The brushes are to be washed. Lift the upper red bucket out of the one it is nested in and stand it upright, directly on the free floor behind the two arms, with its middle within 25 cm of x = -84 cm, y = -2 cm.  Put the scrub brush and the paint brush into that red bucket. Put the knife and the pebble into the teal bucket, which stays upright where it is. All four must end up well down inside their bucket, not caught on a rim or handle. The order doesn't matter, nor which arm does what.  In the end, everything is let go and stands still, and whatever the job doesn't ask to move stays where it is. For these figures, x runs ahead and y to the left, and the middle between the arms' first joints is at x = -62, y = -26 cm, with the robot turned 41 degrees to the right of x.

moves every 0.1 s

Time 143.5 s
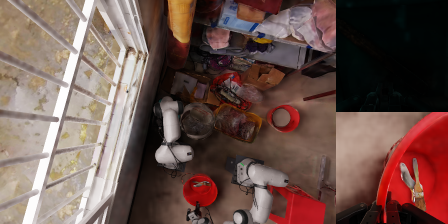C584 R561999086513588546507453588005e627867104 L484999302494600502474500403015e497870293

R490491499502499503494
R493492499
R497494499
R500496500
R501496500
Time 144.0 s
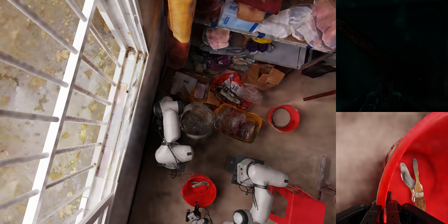C584 R558999086510588547508453588005e627867104 L484999302494600502474500403015e497870293

R501496500
R502496502496500503494
R502496504491499505494
R504497506487499507494
R510497509485499506494
R514497510489499503494
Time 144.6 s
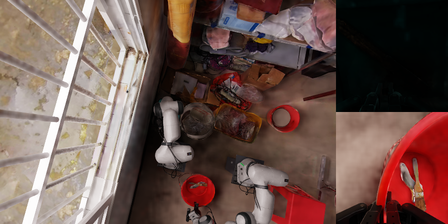C584 R556999085501593537510463592005e630862102 L484999302494600502474500403015e497870293

R514497509493500501494
R512496507496500499494
R509497504496500499494
R507498503496500499494
R506498502497499499494
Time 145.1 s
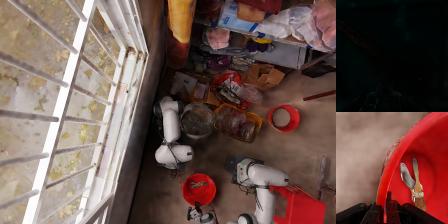C584 R558999087501594535511465593005e632859101 L484999302494600502474500403015e497870293

R506499502497499499494
R506499502497499499494
R506499502497499499494
R506500502497500499494
R506500502
R506500501
R506500501
R506500501
R506500501
R506500501497500499540 L500500500500500500521
R505499502498499499540 L500500500500500500521
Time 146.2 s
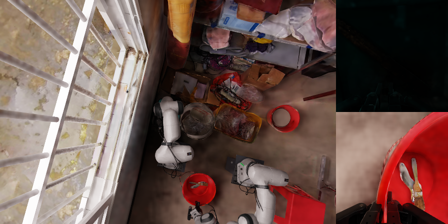C584 R558999087501594534510466594012e632858101 L484999302494600502474500403018e497870293

R503499501499499499540 L500500500500500500521
R502500498498500500533 L500500500500500500513
R502503498499500500523
R501504499499500500513
R501505499
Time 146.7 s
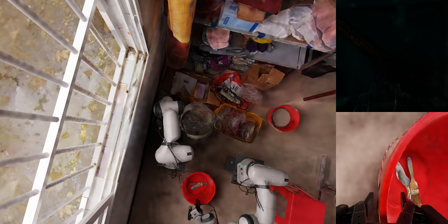C584 R559999087502594533510467594050e632856101 L484999302494600502474500403035e497870293

R501506499
R501506499
R501506499
R501506499
R501505499
R500505499
R499504499
R498495496 L500484500
R498486493 L500468500
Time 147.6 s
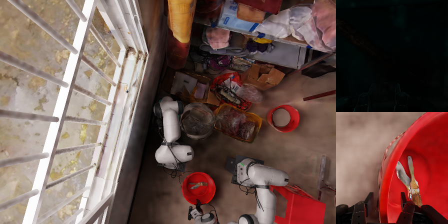C584 R560999087502594533510467594050e633855100 L484999302494600502474500403035e497869293

R498480492 L500453500
R499476492 L500441500
R499475494 L500435499
R500480498 L500444496
R501474497e513487496 L499435494
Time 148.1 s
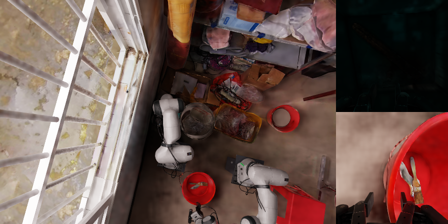C584 R559998083501595531510470595050e634851100 L485999304494600502475500403035e497857295

R501467496e515483496 L499425493
R501459492 L498414494
R502467494 L498429494
R503465493 L499424493
R503463494 L500421491
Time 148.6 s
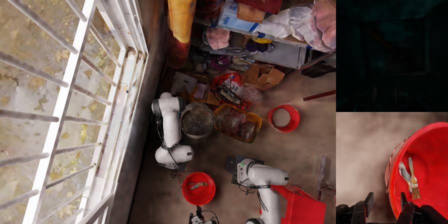C584 R558986078500595531510469595050e638844099 L484999304494600503475501403035e497833293

R502459494 L500413491
R502468497 L500430492
R502473499503500499500 L500437492
R502479502503500499500 L500448491
R501483504504500499500 L500456491
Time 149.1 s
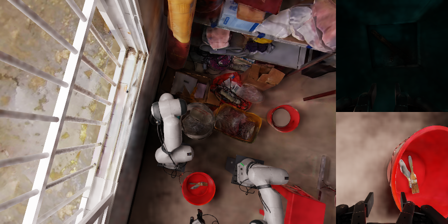C584 R559976075501596529511471595050e641838099 L485982304494600502475501403035e498813286

R500485504504499499500 L500462493
R499486504504499499500 L499466494
R499488504504499500500 L499473495
R499487504504500500500 L499478496
R500487504504500500500 L499483496
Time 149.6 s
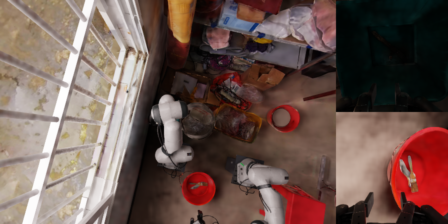C584 R559973074501596529510471595050e641835099 L485974303494600502475500403035e498805281

R500486504504500499500 L499486497
R499485503504500499500 L498487497
R499485503504500500500 L498488498
R499486503504500500500 L498488498
R499489504504500500500 L498488498
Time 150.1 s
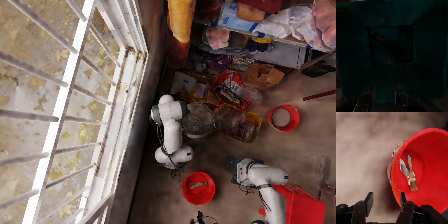C584 R559969073501596529510471595050e642834100 L485973303494600502475500403035e499804280

R500492506504500500500 L498489498
R499494507504500500500 L498490498
R499495507505500500500 L498490498
R498495506504500500500 L498490498
R498495506504500500500 L498491498
R498495505504500500500 L498491498
R498495505504500500500 L498491498
R498495505504500500500 L498491499
R498495505504500500500 L498491499
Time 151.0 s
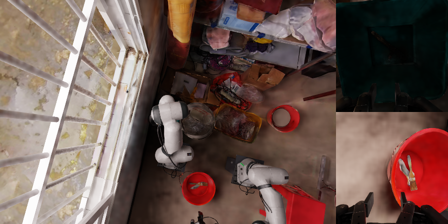C584 R559969073501596529509471595050e642833100 L485972303494600502475500403035e499803280

R498495505504500500500 L499491499
R498495504503501500500 L499492499
R499497501 L499493499
L499494499
L499494499
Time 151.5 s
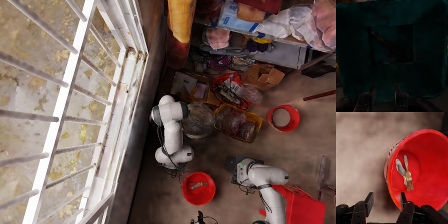C584 R559968075502595532509468594050e642833100 L485972303494600502475500403035e499802280

L499495499
L499495499
R499500498 L499496499
R498501498 L499496499
R498501499 L499496499
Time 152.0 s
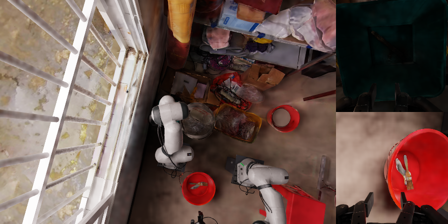C584 R559967074502595532510468594050e642833100 L485971302494600502475500403035e499802279

R498501500 L499497499
R498502500 L499497500
R498502500 L499497500
R498502500 L500497500
R498502500 L500497500
R498502500 L500498500
R498502500 L499498500
R498502500 L499498500
R498502501 L499498500
R498502501
R498502501
R498502501
R498502501
R499502500
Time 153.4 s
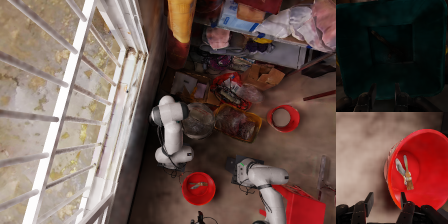C584 R559967074502595532510468594050e642833100 L484970302494600502475500403035e499801279

hold
hold
hold
hold
hold
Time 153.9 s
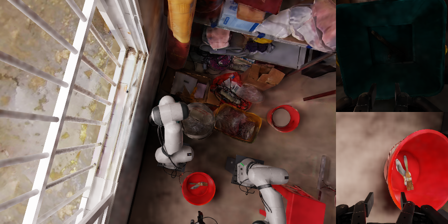C584 R559968074501595532510468594050e642833100 L485970302494600502474500403035e499801279

hold
hold
hold
hold
hold
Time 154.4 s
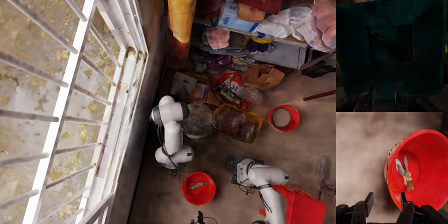C584 R559968074501595532510468594050e642833100 L484970302494600502474500403035e499801279

hold
hold
hold
hold
hold
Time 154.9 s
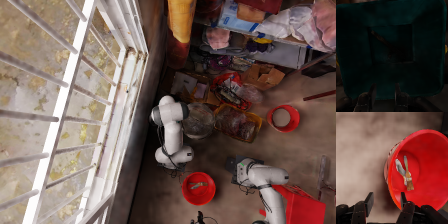C584 R559968074501595532510468594050e642833100 L484970302494600502474500403035e499801279

done
